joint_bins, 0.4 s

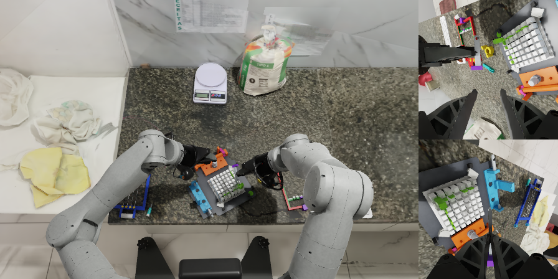R joints 43 -77 -94 -95 -24 -25 -47, 433 -118 172, 5 64 -77, -22 76 62, 3. L joints 32 -50 -35 -98 23 -39 -55, 464 -24 226, 18 -71 -68, 7 70 -71, 35. Camera 8 12 1236, 47 -2 -88, -2 -100 2

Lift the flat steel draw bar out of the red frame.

127 126 136 128 140 125 129 0 128 128 128 128 128 128 128 108
